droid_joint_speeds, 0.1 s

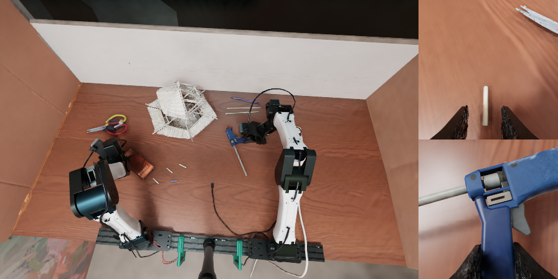R joints 3 143 122 -77 -36 -101, 450 -137 61, -13 58 -80, 98 19 -2, 23. L joints 24 112 42 31 -31 -23, 344 520 35, 36 76 -54, 90 -44 -1, 23. Camera 66 9 914, 40 3 -92, 7 -100 0

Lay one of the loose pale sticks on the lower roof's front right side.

[0.01, 0.01, -0.08, 0.11, 0.01, -0.08, 1.00, 0.00, 0.00, 0.00, 0.00, 0.00, 0.00, 0.75]
